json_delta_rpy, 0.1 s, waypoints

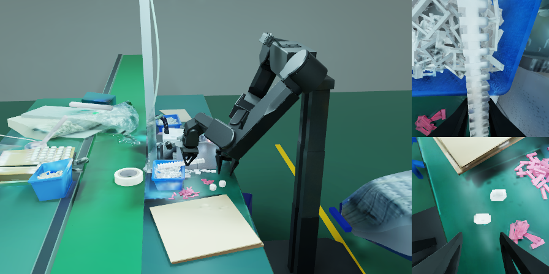R 250 -16 53, 25 60 -76, 92 -39 0, 48. L 406 -110 69, 12 -23 -97, 10 -96 24, 24. Camera 527 1781 877, -10 -93 -34, -99 11 0

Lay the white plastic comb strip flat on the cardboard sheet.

{"right": {"position": {"x": -0.3, "y": 0.1, "z": 0.5}, "rotation": {"roll": -0.3, "pitch": 0.3, "yaw": -0.5}, "grip": 0.49}, "left": {"position": {"x": 0.0, "y": 0.1, "z": 0.0}, "rotation": {"roll": -0.2, "pitch": 0.2, "yaw": 0.3}, "grip": 0.09}}
